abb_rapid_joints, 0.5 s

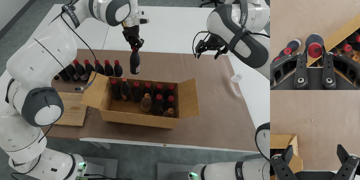R joints 3 -2 3 -95 -1 94 9, 550 -347 332, 0 -1 -100, -4 -100 1, 88. L joints -14 20 -28 -66 8 92 5, 576 47 357, 8 -10 -99, -67 -74 2, 31. Camera -7 -3 871, 52 5 -85, 7 -100 -1
T_ROB_R: MoveAbsJ [2.6,-1.9,3.1,-95.0,-0.7,94.0,9.1], vmax, fine, tool0;
T_ROB_R: g_MoveTo 87.6;
T_ROB_L: MoveAbsJ [-14.3,20.4,-28.4,-65.5,7.8,92.1,5.2], vmax, fine, tool0;
T_ROB_L: g_MoveTo 31.4;

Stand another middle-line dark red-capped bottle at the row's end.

T_ROB_L: MoveAbsJ [-11.3,20.3,-27.7,-74.9,7.3,103.4,10.5], vmax, fine, tool0;
T_ROB_L: g_MoveTo 0.2;
